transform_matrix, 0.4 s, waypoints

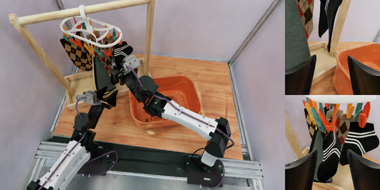R 313 171 409, 74 65 19, 66 -75 1, 57. L 267 215 274, 92 -29 27, -34 -92 19, 61. Camera -118 36 944, 49 2 -87, 8 -100 2
right matrix: -0.148 0.659 0.737 0.313 -0.112 -0.752 0.650 0.171 0.983 0.014 0.185 0.409; gripper: 0.057
left matrix: -0.199 -0.344 0.918 0.267 0.265 -0.920 -0.287 0.215 0.943 0.186 0.275 0.274; gripper: 0.061

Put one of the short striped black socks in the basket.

right matrix: -0.179 0.672 0.719 0.307 -0.157 -0.741 0.653 0.172 0.971 0.004 0.238 0.430
left matrix: -0.224 -0.347 0.911 0.266 0.264 -0.921 -0.286 0.216 0.938 0.177 0.298 0.279; gripper: 0.060
